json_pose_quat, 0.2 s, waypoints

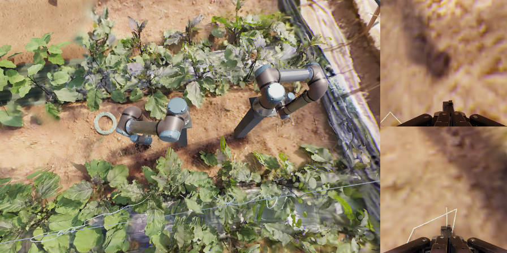R -2 -649 82, 11 27 -96, 97 -25 4, 1. L -176 661 207, -1 -14 -99, -100 4 0, 0. Camera 475 -292 2102, -30 4 -95, 14 99 0
{"right": {"position": [-0.002, -0.649, 0.082], "rotation": [0.075, -0.782, -0.606, -0.127], "gripper": 0.001}, "left": {"position": [-0.176, 0.661, 0.207], "rotation": [0.052, 0.692, -0.718, 0.047], "gripper": 0.000}}

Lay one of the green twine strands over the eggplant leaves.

{"right": {"position": [-0.001, -0.644, 0.084], "rotation": [-0.042, -0.792, -0.609, 0.023], "gripper": 0.000}, "left": {"position": [-0.175, 0.661, 0.207], "rotation": [0.052, 0.692, -0.718, 0.046]}}
